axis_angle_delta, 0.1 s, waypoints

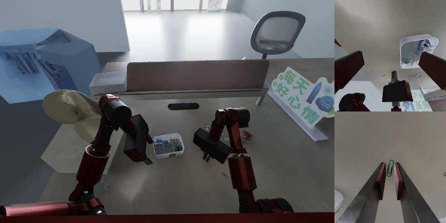R 478 -194 12, 0 0 -100, -71 -71 0, 14. L 448 72 127, 0 -34 -94, 100 1 0, 92. Base. Head 0 45. Camera 92 -5 717, 71 0 -71, -1 -100 -1

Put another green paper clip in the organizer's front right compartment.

right position: 0.0 0.0 0.1; rotation: 0.18 -0.02 0.98 0.9; gripper: 0.6
left position: 0.0 0.0 0.0; rotation: 0.10 -0.32 0.94 0.6; gripper: 9.2
base: 0.0 0.0 0.1
head: 0.0 -0.2
